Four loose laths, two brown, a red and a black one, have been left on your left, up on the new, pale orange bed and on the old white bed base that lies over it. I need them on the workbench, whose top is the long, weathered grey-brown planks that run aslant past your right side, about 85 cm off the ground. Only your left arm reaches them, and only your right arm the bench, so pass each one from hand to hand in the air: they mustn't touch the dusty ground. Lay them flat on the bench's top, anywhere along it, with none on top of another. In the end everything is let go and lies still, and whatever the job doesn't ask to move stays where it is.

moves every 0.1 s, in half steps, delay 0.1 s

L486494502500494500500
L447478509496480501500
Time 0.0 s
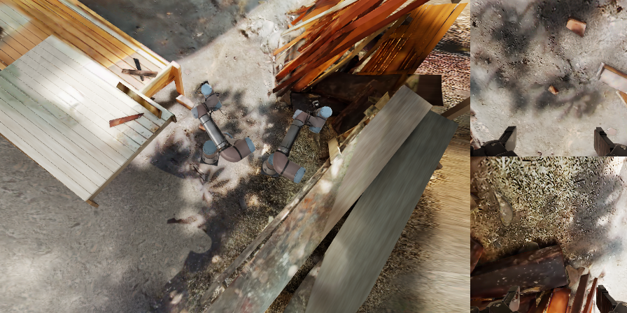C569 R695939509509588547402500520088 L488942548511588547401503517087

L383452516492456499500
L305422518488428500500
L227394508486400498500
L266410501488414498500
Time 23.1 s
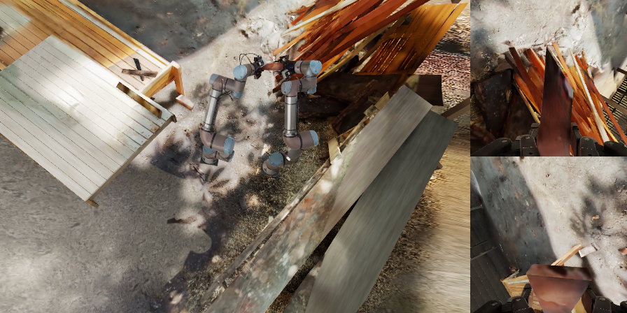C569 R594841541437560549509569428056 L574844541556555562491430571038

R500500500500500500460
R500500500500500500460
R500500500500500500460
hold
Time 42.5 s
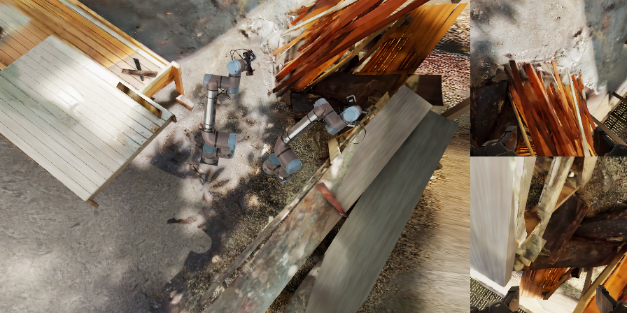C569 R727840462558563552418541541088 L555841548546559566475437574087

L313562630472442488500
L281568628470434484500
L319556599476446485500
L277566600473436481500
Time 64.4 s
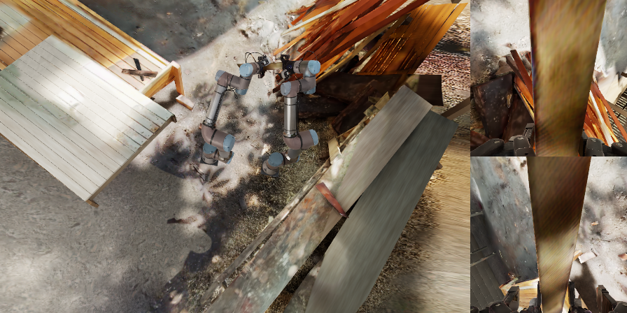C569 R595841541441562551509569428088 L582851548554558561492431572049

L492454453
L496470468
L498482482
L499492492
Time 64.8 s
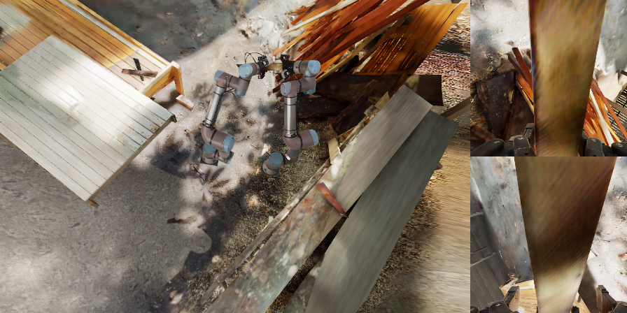C569 R595841541441562551509569428088 L581845542555558561492432572049

L499496496
hold
hold
hold
R500500500500500500460
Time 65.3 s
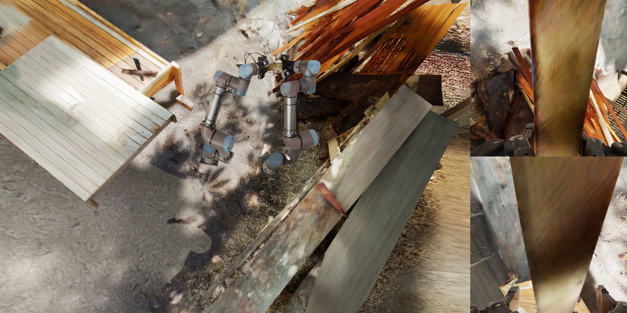C569 R595841541441562551509569428088 L580844541555558561492432572049

R500500500500500500460
R500500500500500500460
hold
R500500500500500500460
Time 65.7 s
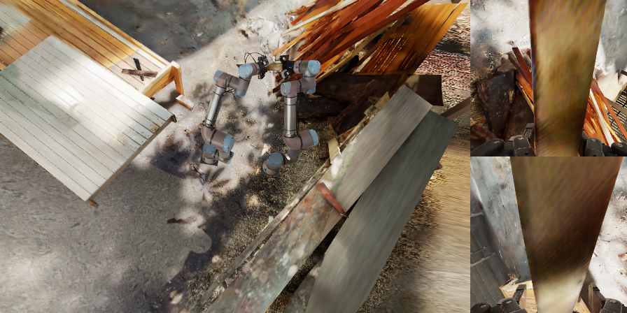C569 R595841541441562551509569428066 L580844541555558561492432572049

R500500500500500500460
R500498500500500500460
R500498500500500500460
R500498500500500500460
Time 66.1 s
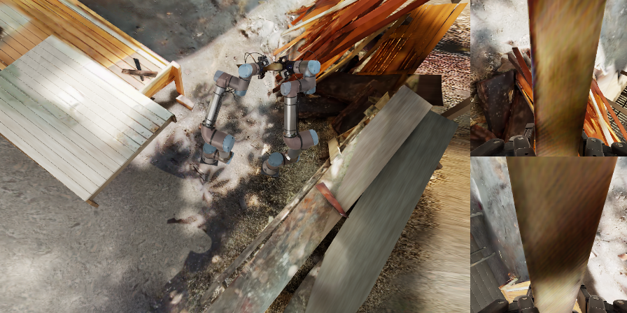C569 R595841541441562551509569428049 L580844541555558561491432572049

hold
hold
hold
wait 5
L500500498498500500538
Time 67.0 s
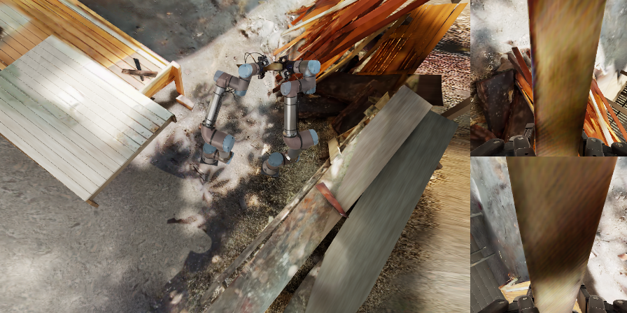C569 R595841541441562551509568428049 L580844541555557561491431572049

L500500498498500500538
L497498496498500500538
L497498496498500500538
L490482483500500500530
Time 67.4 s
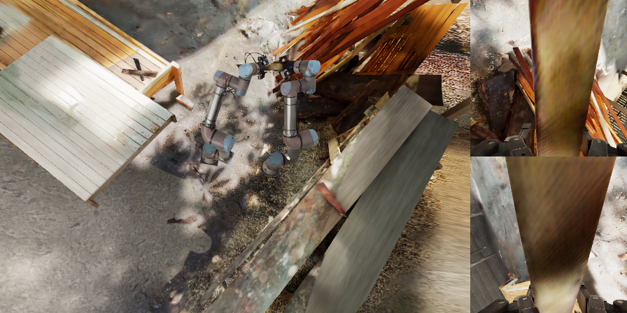C569 R595841541441562551509569428049 L580844540555558560492432573065

L484470470500500500515
L474452453
L466438440
L471448449
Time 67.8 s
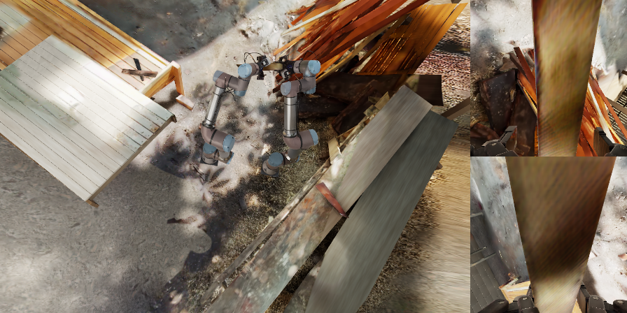C569 R595841541441562551509569428049 L579841537555558560492432573087

L479462462
L487480480
L492490489
L496496497
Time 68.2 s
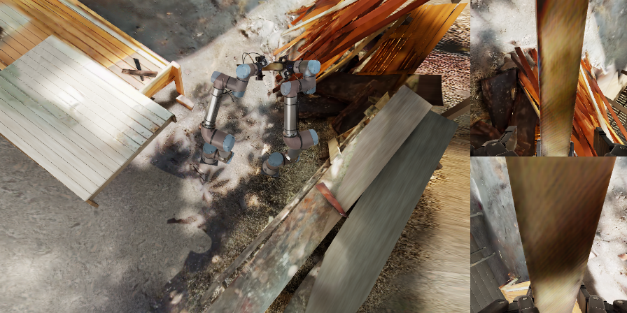C569 R595841541441562551509568428049 L576836532555558560492432573087

L498498498
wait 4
R510500503500504500490
R538500511496514503490
R584500521493530507490
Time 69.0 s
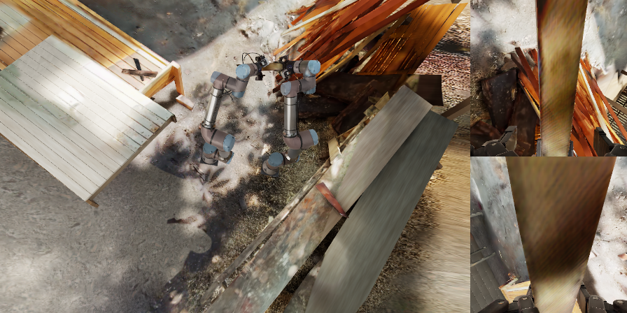C569 R595841541441562552509568428049 L576835532555558560492432573087

R637502532487548512490
R694502535484566518490
R744502530481582523490
R702502519485568520490
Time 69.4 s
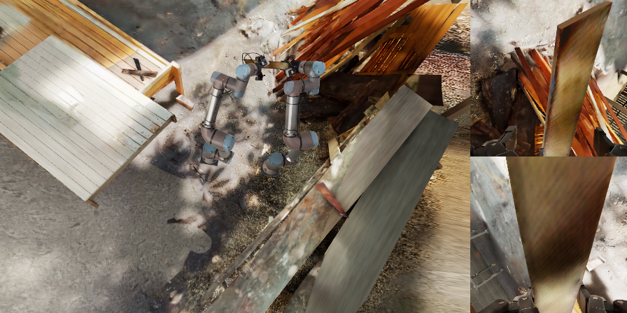C569 R609841544448562559493565425049 L576835532555558560492432573087

R733500505485578524490
R760502486486586528490
R712502484489570524490
R743500462490580528490
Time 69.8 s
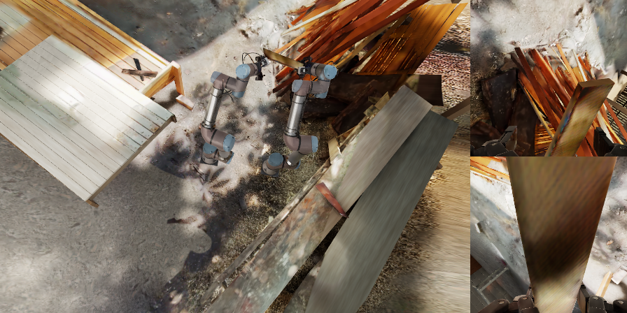C569 R637841545463562569462558428049 L576835532555558560492432573087

R760500437490588530490
R710500444491570525490
R728502421494578527490
R727502403494580529490
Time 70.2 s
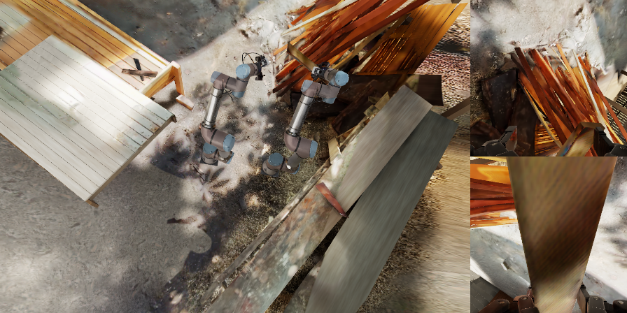C569 R666841540480562576435549443049 L576835532555558560492432573087

R731504385496584531490
R679502404497566525490
R660502402499560522490
R631502410500550518490
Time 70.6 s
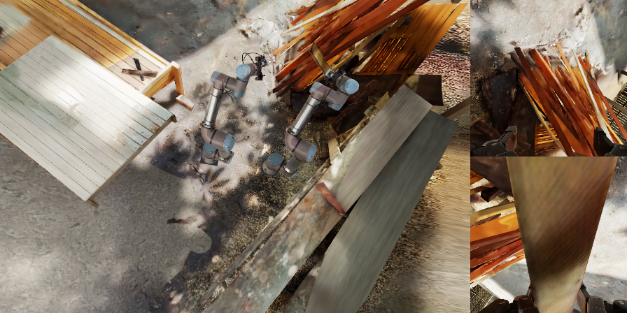C569 R691841528498562579415540466049 L576835532555558560492432573087

R603502426500540514490
R572502446501528510490
R544502468501518506490
R524502483501510504490
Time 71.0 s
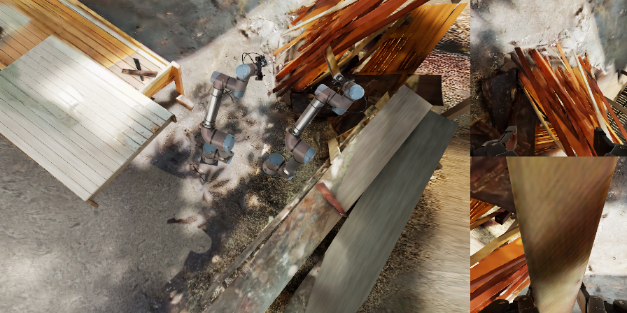C569 R704841519508562578408534482049 L576835532555558560492432573087

R513502492
R506500497
hold
hold
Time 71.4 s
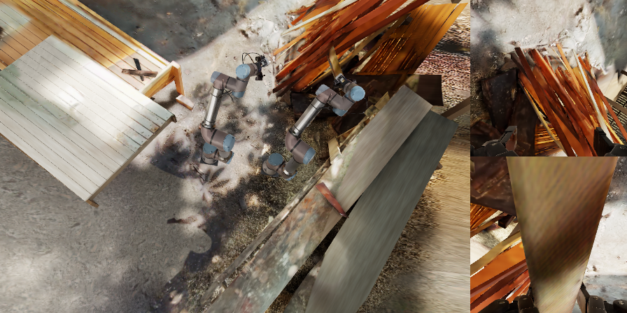C569 R706841518509562578407533485049 L576835532555558560492432573087

hold
R509500493500504502490
R533502473501512504490
R566502439501528510490
R605502397502546516490
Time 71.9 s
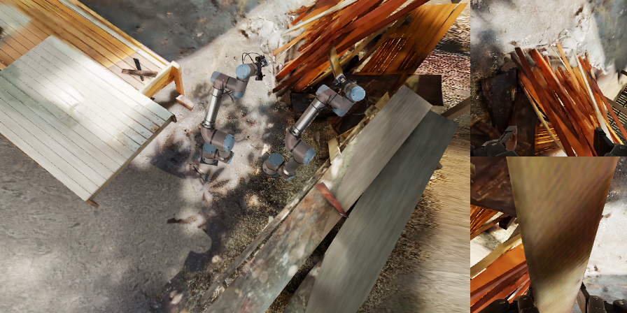C569 R708841517510562578406532487049 L576835532555558560492432573087

R637500351505564524490
R663502301508582529490
R631502333507568523490
R634502297512576527490
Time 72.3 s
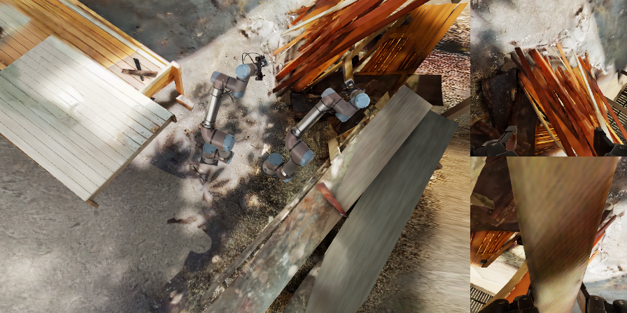C569 R723842501524562575404524510049 L576835532555558560492432573087

R632502263516586528490
R603502303513570522490
R602500265517580524490
R590500236520586526490
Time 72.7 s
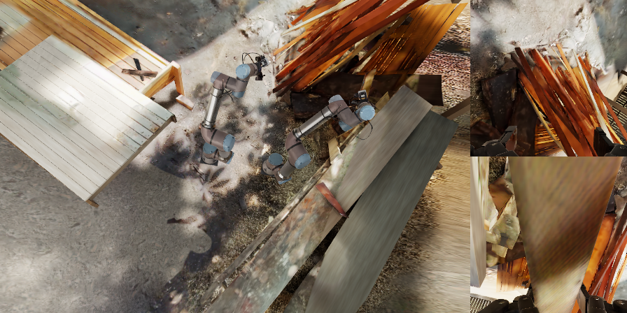C569 R739842476540562567410513542049 L576835532555558560492432573087

R568500285517570520490
R558502256519576520490
R541502246521580519490
R528502299516562516490
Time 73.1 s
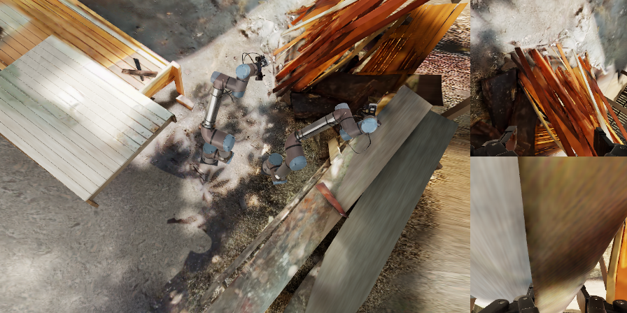C569 R748842447555562556428501569048 L576835532555558560492432573087

R514502290518566516490
R504502300518562514490
R496502315518556512490
R492502350515546508490
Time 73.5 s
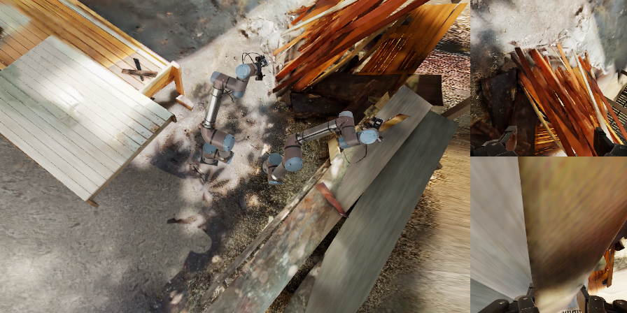C569 R751842422565562544450491586048 L576835532555558560492432573087

R492500398511530505490
R494500440506518503490
R498500470502510502490
R498502486
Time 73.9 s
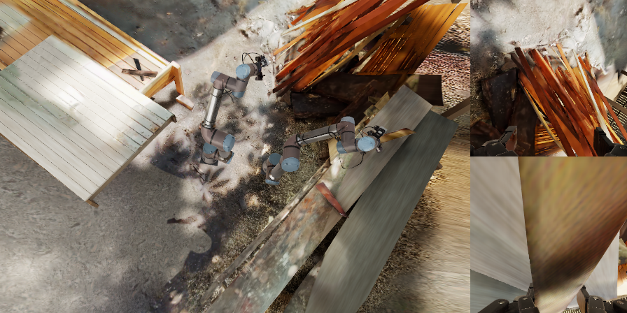C569 R750842407569562537464485592048 L576835532555558560492432573087

R499500494
hold
hold
hold
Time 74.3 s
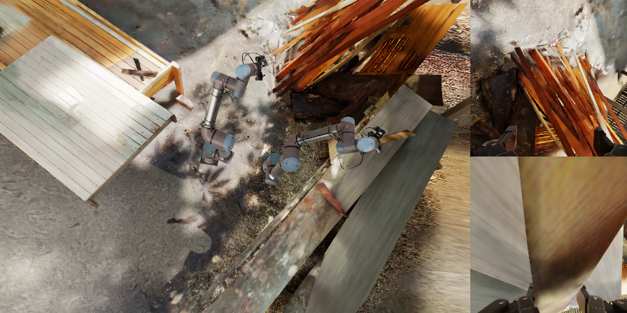C569 R750842406570562536466485593048 L576835532555558560492432573087

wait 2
R500508502500498502490
R501516504500496502490
R501524504501494504490
R501530504501494504490
R499532504501494504490
R499532504501494504490
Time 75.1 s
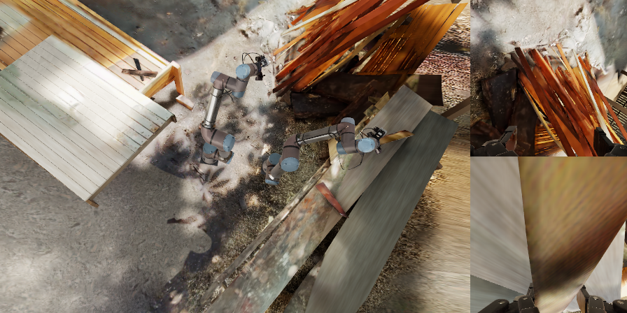C569 R750845406568563537464485592048 L576835532555558560492432573087

R499534504501494504490
R501532504501494504490
R501532504501494504490
R501530504501494504490
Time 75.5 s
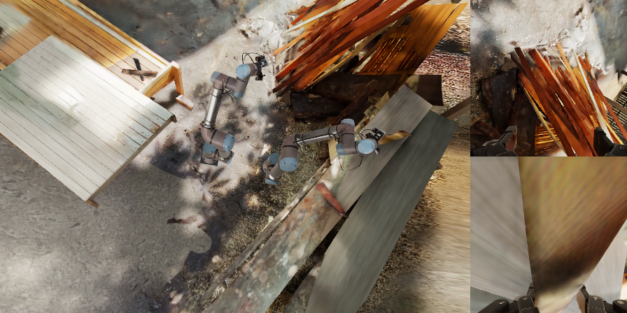C569 R750849406566564538462484591048 L576835532555558560492432573087

R501528504501494504490
R500522502
R500520502
R500518500
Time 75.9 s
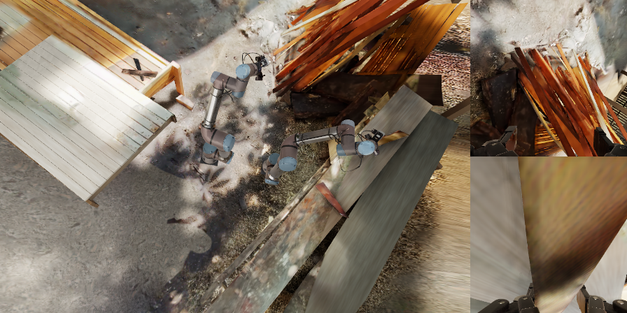C569 R750852407564565540461483590048 L576835532555558560492432573087

R500518500
R500518500
R500516500
R500516500
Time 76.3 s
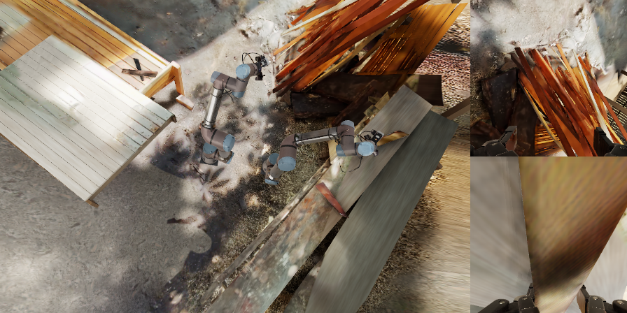C569 R750854407564565540460483590048 L576835532555558560492432573087

R500518500
R500500500500500500490
hold
R502498500
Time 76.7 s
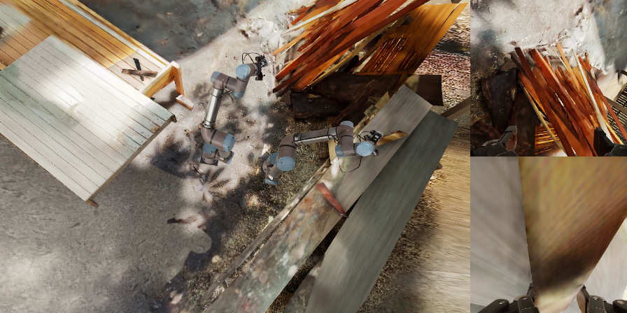C569 R750854407565564540460484590048 L576835532555558560492432573087

hold
hold
hold
R502498500500500498528
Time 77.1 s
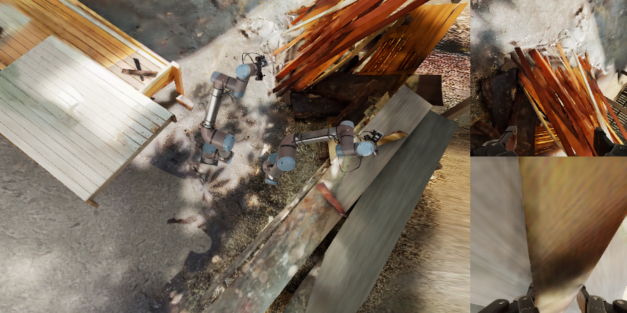C569 R750854407565565540460484590048 L576835532555558560492432573087

R500496500500500498528
R500494500500500498528
R500494500500500498528
R494472497503500496523
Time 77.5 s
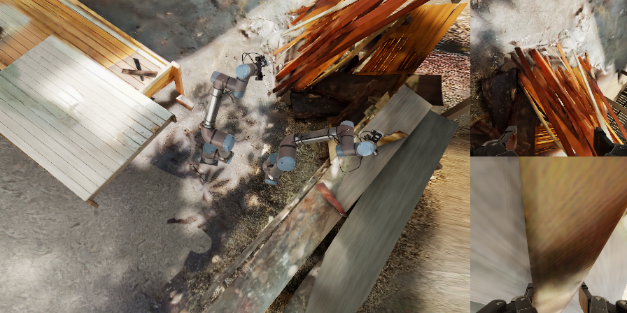C569 R750853407565564540460484590060 L576835532555558560492432573087

R491448495505502491508
R487426492506502487500
R485410490508504483500
R485404490510504483512
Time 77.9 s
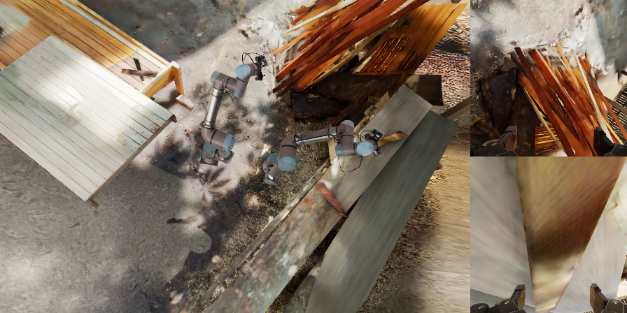C569 R749848406567562541460484590076 L576835532555558560492432573087

R483402490510504481512
R487426492506502485512
R491452495505502491512
R496472497
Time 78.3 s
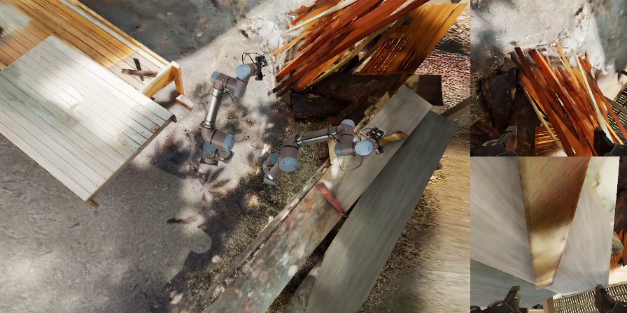C569 R748837405572555542460484590087 L576835532555558560492432573087

R498488498
R498496498
hold
hold
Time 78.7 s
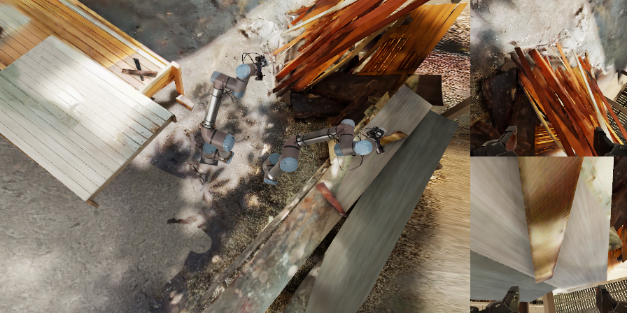C569 R747834405573553542460484590088 L576835532555558560492432573087

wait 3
R504502512498496498500
R506502544496486497500
R510502593489472493500
R508502654485454490500
R502502714478438487500
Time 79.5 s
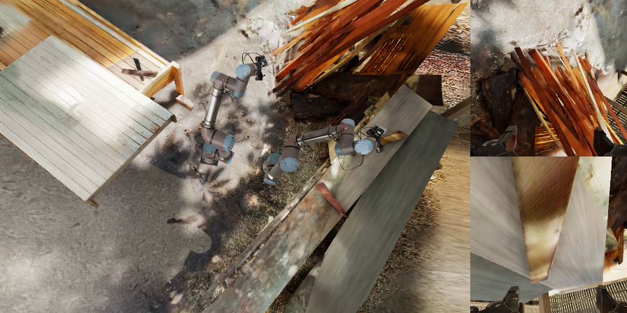C569 R748835409572554545456486588088 L576835532555558560492432573087

R489504766473422481500
R485504718478436485500
R464506747475426481500
R439506768475418477500
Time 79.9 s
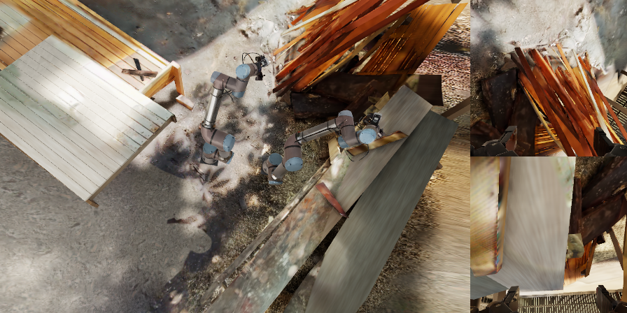C569 R748835436561554558433497574088 L576835532555558560492432573087

R446506717481434480500
R419506743481424476500
R391506757480416472500
R406504704485432476500
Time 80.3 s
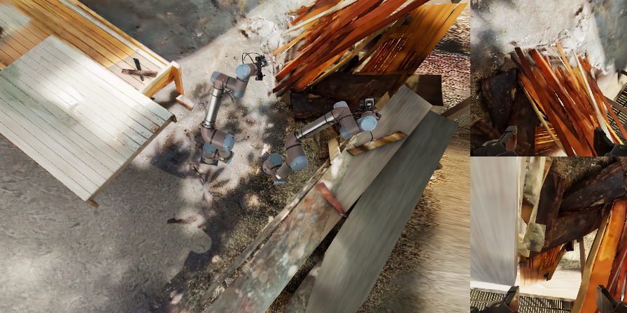C569 R741836465546556569414509550088 L576835532555558560492432573087

R382504718484424474500
R361506712486422472500
R345506712486420470500
R372506662491438477500
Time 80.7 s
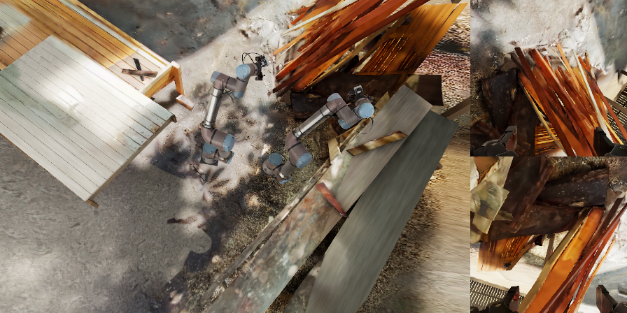C569 R728837492528557577404521519088 L576835532555558560492432573087

R374504642493442477500
R388504614493452481500
R409502589496460484500
R435502561496472488500
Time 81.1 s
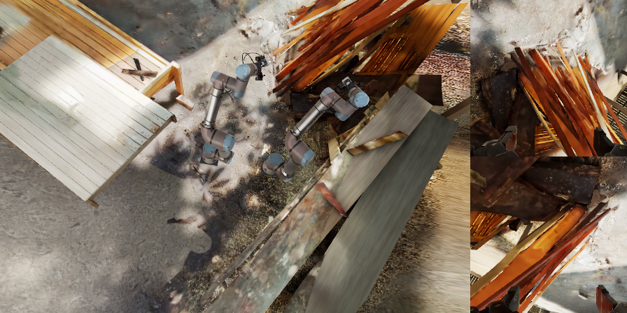C569 R713837510513558581405530494088 L576835532555558560492432573087

R460502536499484494500
R478500519499492496500
R489498508
R495498505
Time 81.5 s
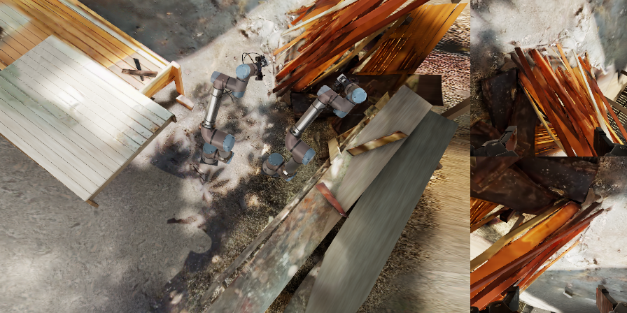C569 R707838516508558581407533485088 L576835532555558560492432573087

R496498503
hold
hold
hold
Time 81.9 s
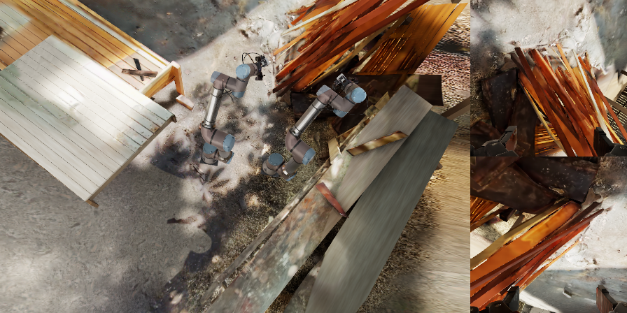C569 R706837517508558581407534485088 L576835532555558560492432573087

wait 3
L494504517498496500500
L478518561492482497500
L449538630481460492500
L406566706470434486500
L415558683472440486500
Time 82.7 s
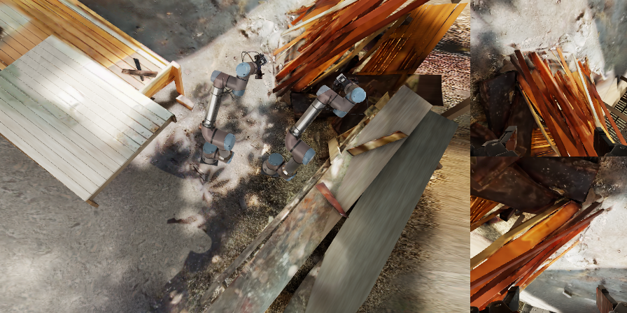C569 R706837517508558581407534485088 L574837538551559562486435574087

L371580729467422480500
L396560673476440485500
L344584721469420478500
L373566668476438483500
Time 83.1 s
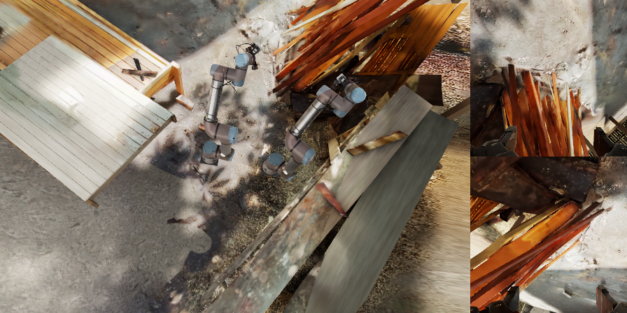C569 R706837516508558581407534485088 L561845563537565567460446574087

L314592712471416478500
L350572661478436483500
L288598694475416477500
L332576645482434482500
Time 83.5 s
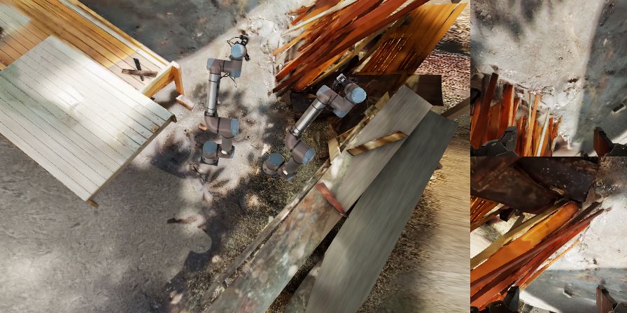C569 R706837517508558581407534485088 L543855586522570568435458564087

L276598667479416477500
L325576624483436482500
L280594634481424478500
L329572597488442483500
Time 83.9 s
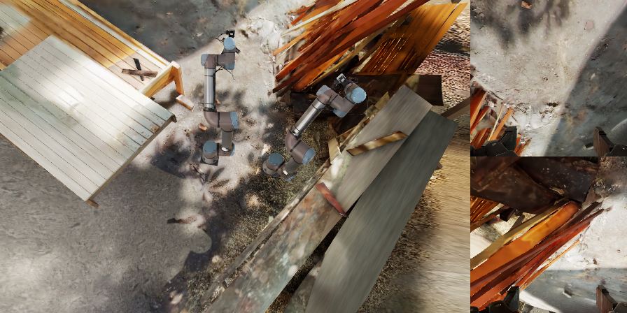C569 R706837517508558581407534485088 L520865604507575566416469544087

L301582599485434482500
L302582587488436483500
L324572572490444485500
L369552550492458489500
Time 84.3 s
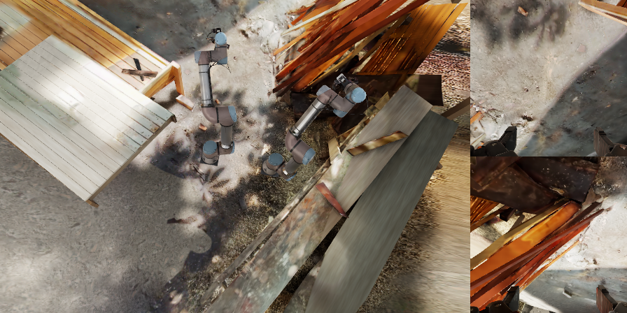C569 R706837517508558581407534485088 L497875616496578562405478522087

L417532531497474492500
L456518516497486496500
L477508509500492498500
L489504506
